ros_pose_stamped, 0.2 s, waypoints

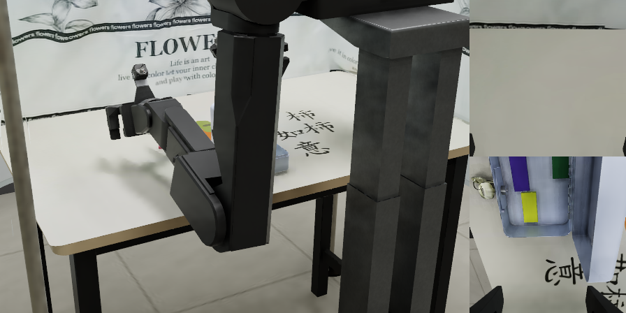R 265 27 170, -3 -8 -100, 100 -8 -2, 55. L 443 245 77, 93 3 -35, 3 -100 -2, 99. Camera -872 683 601, 81 -42 -41, -46 -89 0
right_pose: {position: {x: 0.2653, y: 0.0266, z: 0.1698}, orientation: {x: 0.734, y: 0.678, z: -0.039, w: 0.020}}
right_gripper: {position: 0.0545}
left_pose: {position: {x: 0.4428, y: 0.2452, z: 0.0765}, orientation: {x: -0.823, y: -0.008, z: -0.568, w: 0.016}}
left_gripper: {position: 0.0987}

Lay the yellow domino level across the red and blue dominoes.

right_pose: {position: {x: 0.2294, y: 0.0226, z: 0.1298}, orientation: {x: 0.723, y: 0.687, z: -0.062, w: 0.032}}
right_gripper: {position: 0.0544}
